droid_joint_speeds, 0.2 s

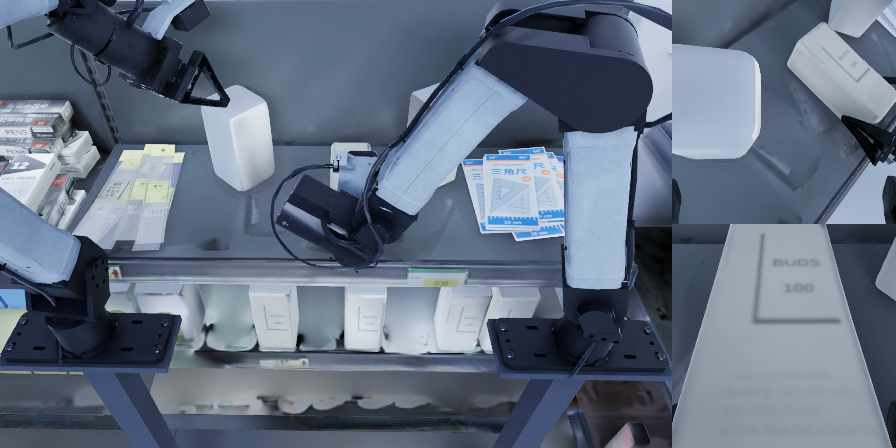R joints 75 108 44 -2 58 60, 225 -27 43, 87 0 -48, 0 -100 1, 98. L joints -6 69 62 -54 33 25, 268 188 220, 35 -59 -73, -69 -69 23, 98. Camera -353 -9 581, 71 1 -70, 2 -100 0

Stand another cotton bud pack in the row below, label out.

[-0.01, 0.00, 0.02, -0.04, -0.01, 0.00, 0.00, 0.00, 0.00, 0.00, 0.00, 0.00, 0.00, 0.00]
